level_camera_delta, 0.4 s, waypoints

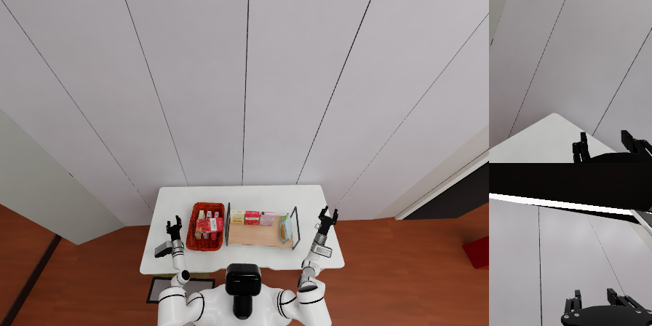R 474 995 488, 30 -66 69, 95 15 -28, 43. L -379 1170 496, -34 10 93, 81 -47 35, 54. Camera 1344, 2 78 62, 100 -3 0

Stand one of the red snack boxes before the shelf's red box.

R454489495458466492499 L578479465495505448500
